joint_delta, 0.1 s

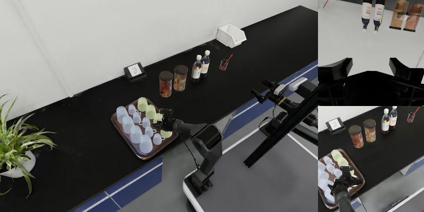R joints 8 11 -6 4 -1 -12, 197 -270 250, 99 13 3, -12 98 -15, 85. L joints 8 94 -47 -35 32 69, 340 274 80, 39 -26 -88, 56 83 0, 57. Camera -121 618 1002, 53 -33 -78, -53 -85 0

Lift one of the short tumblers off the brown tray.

R585682396431386460500 L495497502504497499459
